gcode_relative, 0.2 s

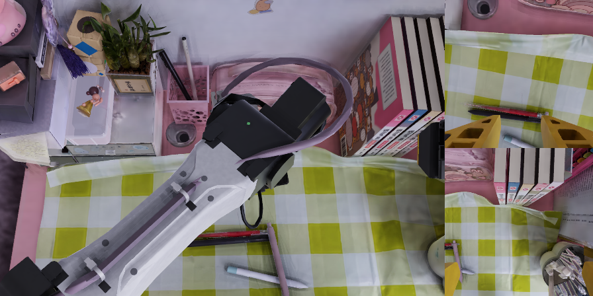R 274 -270 305, 44 3 -90, 1 -100 -3, 94. L 303 3 166, 31 8 -95, 18 -98 -2, 30. Camera 61 31 813, 39 -1 -92, -2 -100 0

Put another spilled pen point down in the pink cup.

T2 G91 G1 X-13.6 Y-13.7 Z-17.8 A-1.4 B8.0 C-0.3 S30.0
